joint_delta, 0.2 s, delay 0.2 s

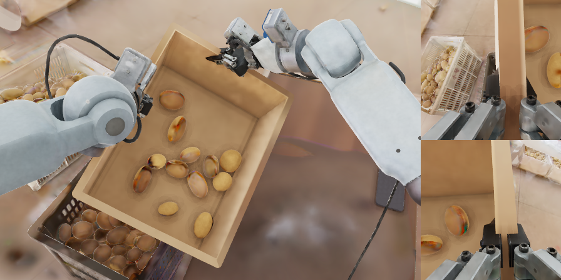R joints 23 57 -36 61 40 -26 -44, 776 -68 401, 58 67 -46, 81 -48 33, 5. L joints -53 -56 78 -95 -120 40 -48, 692 89 379, 80 -3 -60, -33 -85 -40, 5. Camera 68 -26 926, 66 -4 -75, -6 -100 0

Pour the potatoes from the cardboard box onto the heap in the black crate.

R472549538538475566675495 L448565595496733408631495
